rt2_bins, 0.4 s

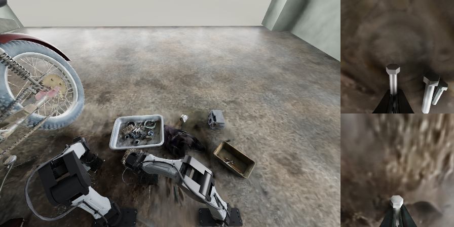R 151 98 18, -10 -1 -99, 0 -100 1, 6. L 239 418 13, 0 0 -100, 46 89 0, 5. Camera -46 -13 825, 66 0 -75, 0 -100 0

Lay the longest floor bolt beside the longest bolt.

0 128 128 127 127 128 128 184 129 129 134 131 123 128 255
